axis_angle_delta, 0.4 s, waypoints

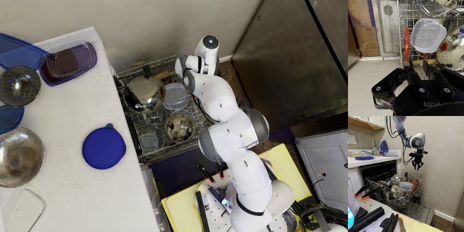R 674 -72 -100, 6 11 -99, 11 99 11, 28. Camera 276 224 1160, 17 -8 -98, -41 -91 0

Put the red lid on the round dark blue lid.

position: 0.1 -0.9 -5.5; rotation: 0.00 0.95 0.33 3.5
